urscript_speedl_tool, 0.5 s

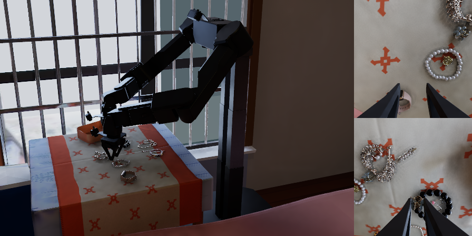R -317 719 1744, -5 99 -10, -30 8 95, 17. L -263 727 1533, -5 100 2, 38 0 92, 37. Base. Camera 795, 0 34 94, 100 0 0

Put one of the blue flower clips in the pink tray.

speedl(in_tool([0.045, 0.092, -0.029, -0.01, 0.03, -0.19]), a=5) # right
rq_move(221) # right
speedl(in_tool([0.081, 0.088, 0.007, -0.02, 0.05, 0.01]), a=5) # left
rq_move(158) # left
set_base([0.000, 0.000, 0.002])
